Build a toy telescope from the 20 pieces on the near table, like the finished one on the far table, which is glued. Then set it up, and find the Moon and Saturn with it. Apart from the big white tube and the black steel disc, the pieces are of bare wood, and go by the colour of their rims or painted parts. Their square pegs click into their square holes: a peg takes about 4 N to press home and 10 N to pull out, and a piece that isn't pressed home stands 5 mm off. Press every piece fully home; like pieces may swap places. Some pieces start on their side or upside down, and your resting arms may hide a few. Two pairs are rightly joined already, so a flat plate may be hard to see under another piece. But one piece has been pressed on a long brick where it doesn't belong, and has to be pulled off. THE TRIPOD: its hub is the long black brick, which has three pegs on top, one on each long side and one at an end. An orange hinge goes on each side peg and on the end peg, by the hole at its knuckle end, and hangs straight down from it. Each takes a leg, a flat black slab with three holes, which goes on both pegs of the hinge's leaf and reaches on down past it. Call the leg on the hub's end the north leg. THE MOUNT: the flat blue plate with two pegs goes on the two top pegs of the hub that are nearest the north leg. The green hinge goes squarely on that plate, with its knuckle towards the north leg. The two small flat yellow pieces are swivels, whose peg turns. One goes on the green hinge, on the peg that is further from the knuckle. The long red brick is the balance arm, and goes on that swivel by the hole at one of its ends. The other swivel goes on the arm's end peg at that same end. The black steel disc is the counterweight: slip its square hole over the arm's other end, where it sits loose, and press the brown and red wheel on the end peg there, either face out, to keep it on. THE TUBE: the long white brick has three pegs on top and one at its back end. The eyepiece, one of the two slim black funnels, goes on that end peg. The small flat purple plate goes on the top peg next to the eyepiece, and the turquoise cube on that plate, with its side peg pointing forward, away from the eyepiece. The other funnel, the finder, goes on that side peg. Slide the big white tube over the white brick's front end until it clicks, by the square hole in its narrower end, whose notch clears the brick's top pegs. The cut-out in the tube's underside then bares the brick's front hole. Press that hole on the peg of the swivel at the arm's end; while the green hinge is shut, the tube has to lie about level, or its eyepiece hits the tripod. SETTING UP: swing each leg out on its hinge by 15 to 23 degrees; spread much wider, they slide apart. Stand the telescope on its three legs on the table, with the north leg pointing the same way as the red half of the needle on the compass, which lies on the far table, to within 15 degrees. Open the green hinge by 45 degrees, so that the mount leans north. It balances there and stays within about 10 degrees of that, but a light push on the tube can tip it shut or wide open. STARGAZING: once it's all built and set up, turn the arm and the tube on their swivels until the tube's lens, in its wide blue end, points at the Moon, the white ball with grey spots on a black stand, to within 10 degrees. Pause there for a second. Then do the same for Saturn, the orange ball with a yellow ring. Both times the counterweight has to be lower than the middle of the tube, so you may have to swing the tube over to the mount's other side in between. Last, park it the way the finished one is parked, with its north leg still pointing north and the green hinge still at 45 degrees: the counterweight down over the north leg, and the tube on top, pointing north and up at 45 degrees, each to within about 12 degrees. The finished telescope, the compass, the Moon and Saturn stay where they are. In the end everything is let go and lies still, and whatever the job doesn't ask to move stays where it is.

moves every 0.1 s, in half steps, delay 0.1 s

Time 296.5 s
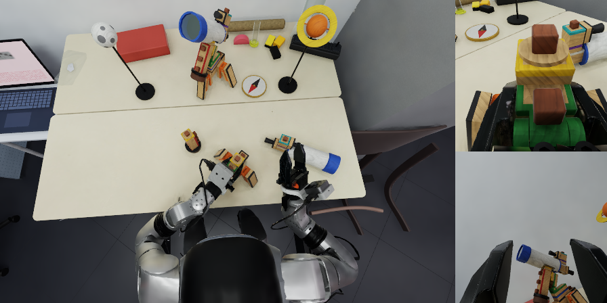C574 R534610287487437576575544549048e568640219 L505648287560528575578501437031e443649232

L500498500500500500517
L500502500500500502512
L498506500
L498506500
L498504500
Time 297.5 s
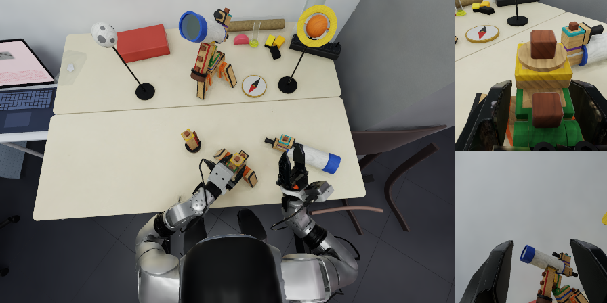C574 R533609285483433573575539553048e568639220 L505647287560527575578501437047e443649233

R443476453548476467500 L490468491
R439478452552472463500 L489462489
R438484456554472459500 L485458487
R442490461554474459500 L481456485e489480525
R444494467552476459500 L475458485e477474523
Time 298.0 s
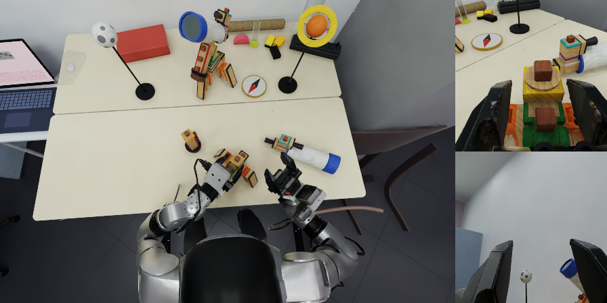C574 R520604276453420538567496574048e568638226 L503639286560526575578501437047e442647235

R446498471552478459500 L469462484
R447502477553480457500 L461468486
R451504481553482457500 L455472489
R453508487553484457500 L450474491
R455510489553484457500 L448476491
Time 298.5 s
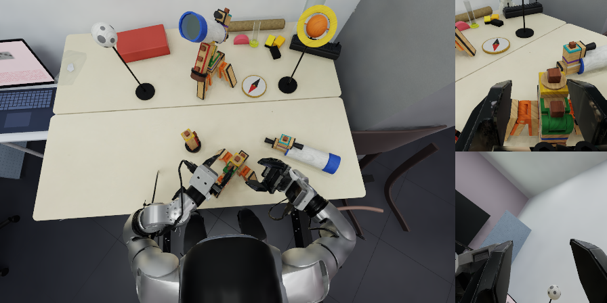C574 R508602270426433495544446572048e567635239 L494631283560527575578502437047e435641237

R454512495553486457500 L444474491
R456512499553488457500 L442474493
R458516506553492457500 L440472495
R459518510553492457500 L438472494e465468444
R459520514553494457500 L436474496500498500500e471468444
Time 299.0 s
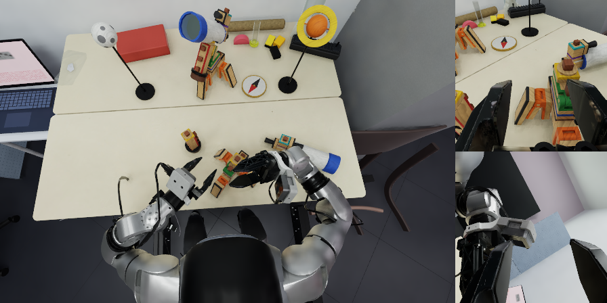C574 R498604267412470464513411543048e563628252 L483627280561528574577501436047e427636227

R461520518555496457500 L436470498
R463524522554500459500 L434468500502496496500
R464524526554500459500 L432474496
R464526530556502459500 L428476498500494500500
R466528534558504459500 L428474498502492500500
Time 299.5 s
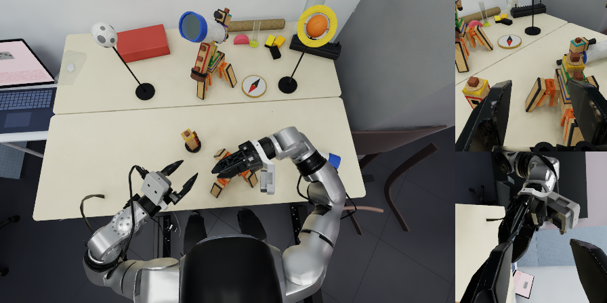C574 R489609270412517456480402502048e555619262 L472622277563528573576500435047e423632217

R468530538558506461500 L426476496500492500500
R468532540560508461500 L428478494500494500500
R467532544560510463500 L428478494498494500500
R469532546562512466500 L428478494498494500500e494478468
R469530550562512468500 L428478492498494500500e494476466
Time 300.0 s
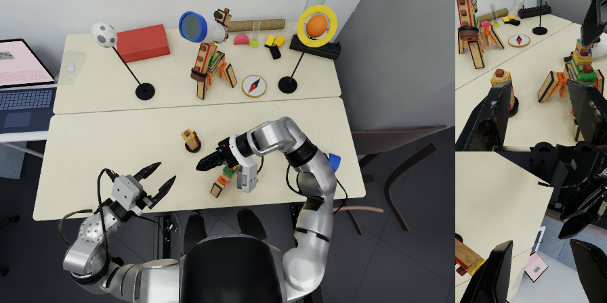C574 R481618277423559476452421461048e547611267 L459618274562528573576501435047e423631213

R471530552564514468500 L430474490502494498500
R471532556566516470500 L432472490504494498500
R472532561566518472500 L435474488502494500500
R472532566568518474500 L443476487
R474534571568518476500 L449478487
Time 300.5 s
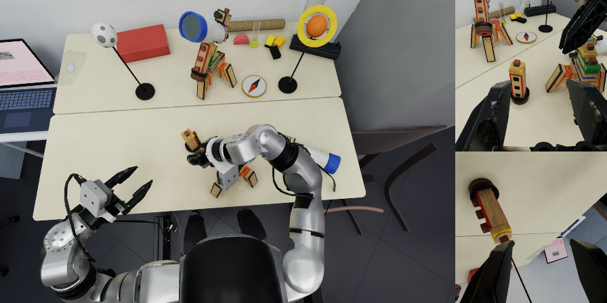C574 R475628287440579515433460438048e539611269 L447614271561529574577499436047e422627207

R478536567561518480500 L461484490
R482536563551516483500 L468486492
R483530555539512490500 L476490495
R483526549528510494500 L480492497
R488520537516508497500 L484494499
